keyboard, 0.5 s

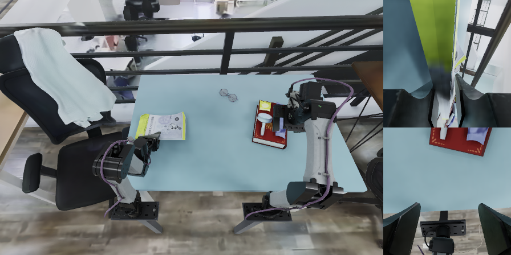R 376 698 448, 3 88 47, 100 0 -7, 82. L -188 915 552, 8 33 94, 1 -94 33, 20. Camera 974, -1 84 55, 100 1 0

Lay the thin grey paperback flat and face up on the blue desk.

L> d2 f4 w1 x20
